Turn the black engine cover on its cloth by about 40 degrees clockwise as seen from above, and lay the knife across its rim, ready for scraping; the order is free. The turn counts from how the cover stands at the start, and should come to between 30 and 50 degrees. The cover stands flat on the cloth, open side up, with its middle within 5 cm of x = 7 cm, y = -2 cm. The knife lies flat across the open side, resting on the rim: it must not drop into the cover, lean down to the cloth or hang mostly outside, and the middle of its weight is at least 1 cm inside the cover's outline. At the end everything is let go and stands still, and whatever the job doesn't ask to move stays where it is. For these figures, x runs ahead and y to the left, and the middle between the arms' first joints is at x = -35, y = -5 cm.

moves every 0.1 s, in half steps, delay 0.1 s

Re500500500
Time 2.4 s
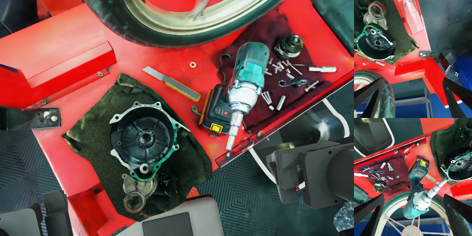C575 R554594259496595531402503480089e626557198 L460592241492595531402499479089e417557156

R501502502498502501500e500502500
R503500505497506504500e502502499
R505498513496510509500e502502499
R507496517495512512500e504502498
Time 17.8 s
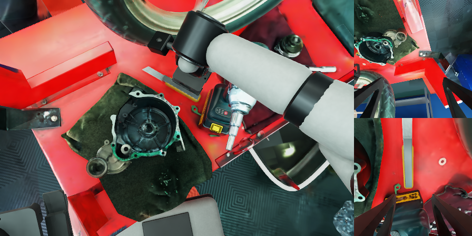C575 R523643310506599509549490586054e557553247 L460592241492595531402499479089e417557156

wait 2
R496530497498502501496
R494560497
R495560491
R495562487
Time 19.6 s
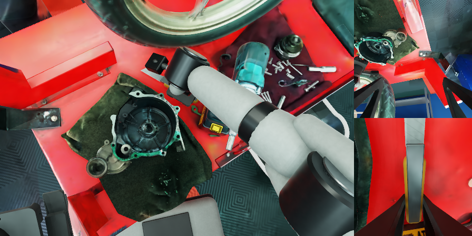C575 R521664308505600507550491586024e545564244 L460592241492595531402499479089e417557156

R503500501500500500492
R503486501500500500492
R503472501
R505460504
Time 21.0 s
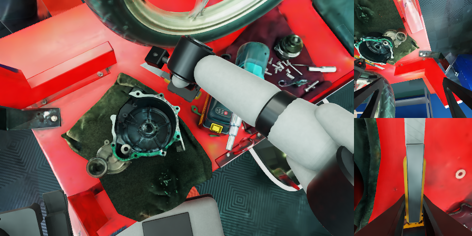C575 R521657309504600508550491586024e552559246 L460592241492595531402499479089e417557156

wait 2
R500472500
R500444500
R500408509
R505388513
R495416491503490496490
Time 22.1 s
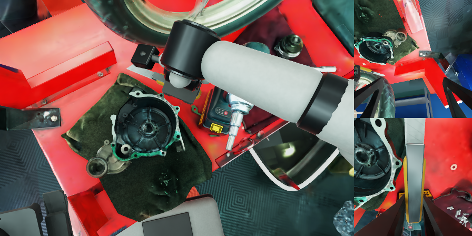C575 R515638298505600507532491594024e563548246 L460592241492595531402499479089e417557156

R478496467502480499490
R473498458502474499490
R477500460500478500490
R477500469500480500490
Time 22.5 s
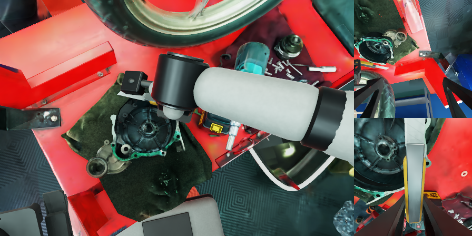C575 R511639288506600508517492598024e564547246 L460592241492595531402499479089e417557156

R480498475502482499490e492482498
R478498471502480499490
R479496477500484500490
R478494484501488502490
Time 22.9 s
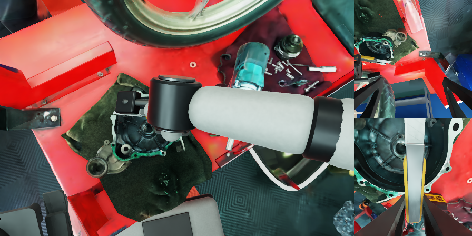C575 R510639284507599509507491599024e564545246 L460592241492595531402499479089e417557156

R482500492501492502490
R489510492501494502490
R488512495
R486510496501494502490
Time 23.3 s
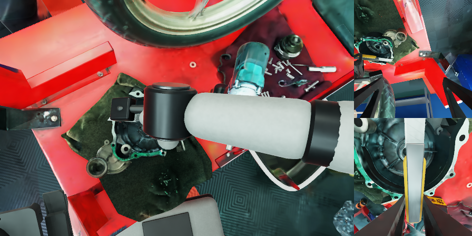C575 R509639282506599509504491599024e563545246 L460592241492595531402499479089e417557156

R487510493500494500490
R488510495
R488510495500494500490
R494508497
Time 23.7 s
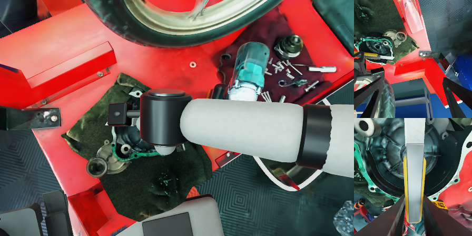C575 R507641281506599509501491600024e563546246 L460592241492595531402499479089e417557156

R494502501
R495500503
R495500503
R495500503
R495500503
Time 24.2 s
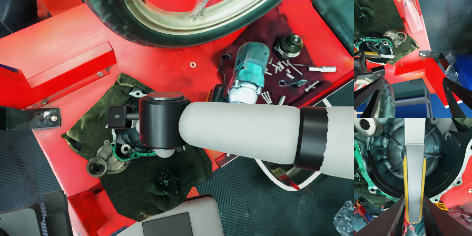C575 R507642281506599510500490600024e562546246 L460592241492595531402499479089e417557156

R494500501
R496500500
hold
hold
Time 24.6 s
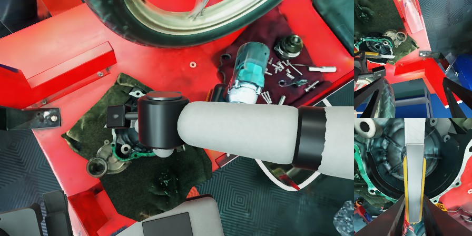C575 R507642281506599510500490600024e562546246 L460592241492595531402499479089e417557156

hold
R500506500
R500510500
R497514499
R497514499
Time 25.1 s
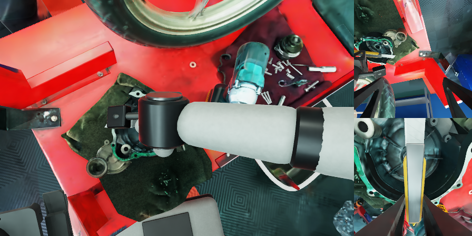C575 R506643281506599509500491600024e562547246 L460592241492595531402499479089e417557156

R497508499501500502519
R500504500503500501519
R502500504502500499515
hold
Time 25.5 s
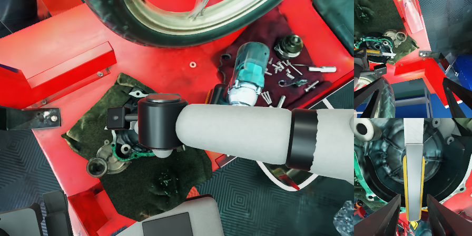C575 R506645281505599509500491600041e562548246 L460592241492595531402499479089e417557156

hold
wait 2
R500468500
R500438500
R500404491500500500518
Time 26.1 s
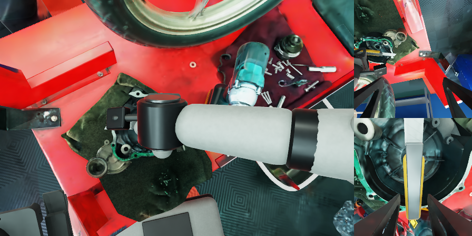C575 R505640280506599509498491600041e563544245 L460592241492595531402499479089e417557156

R507386492501502502518
R510392485500502500531
R511404487500502500522
R509446491500502500513
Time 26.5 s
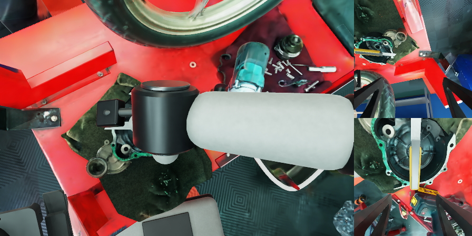C575 R506620277505599510499490600077e566534244 L460592241492595531402499479089e417557156

R505478497
R505500497
R504502495
R504502495
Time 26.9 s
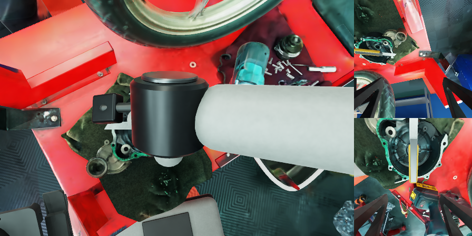C575 R506617278505599511499489599078e567530243 L460592241492595531402499479089e417557156

R504502495
R504502498
hold
hold
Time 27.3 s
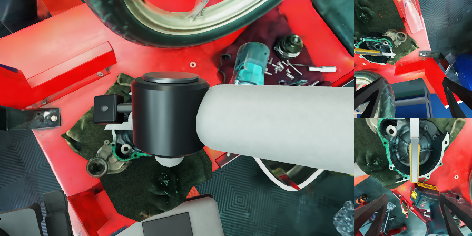C575 R506617277505599510500490599078e567530243 L460592241492595531402499479089e417557156

hold
hold
hold
hold
